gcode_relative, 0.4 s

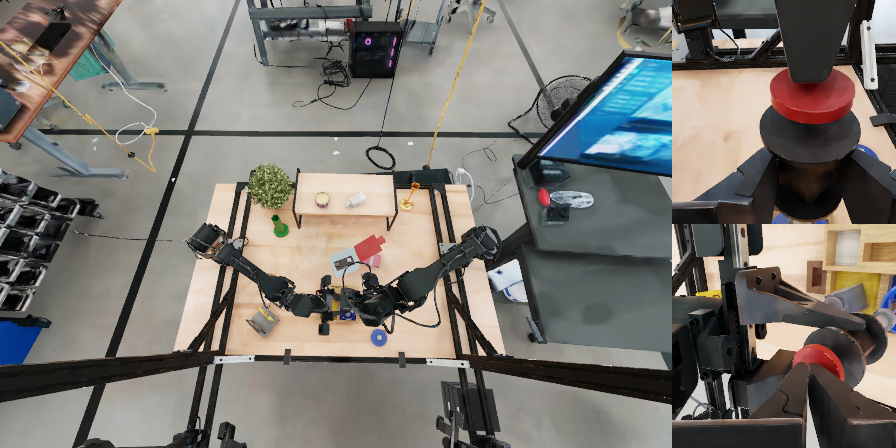R -200 -26 227, 2 63 -77, -2 -77 -63, 0. L -201 -19 174, -1 -94 -35, -100 1 0, 25. Camera -302 11 1037, 42 1 -91, 1 -100 0

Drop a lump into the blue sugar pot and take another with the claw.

T1 G91 G1 X-0.4 Y-0.3 Z-18.0
T2 G91 G1 X0.2 Y-0.1 Z-3.9 A0.0 B0.0 C0.0 S10.8
